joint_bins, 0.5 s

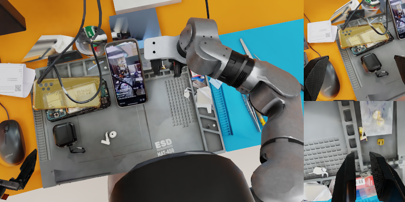R joints -62 -33 51 6 -7 62 72, 298 -75 39, 3 23 -97, 98 -18 -2, 17. L joints 22 39 72 -48 -19 71 -81, 162 273 173, 74 -33 -59, -38 -92 4, 82. Camera 104 18 698, 17 -4 -98, -21 -98 0

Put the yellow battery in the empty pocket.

120 136 130 152 128 118 128 55 128 128 128 128 128 128 128 255
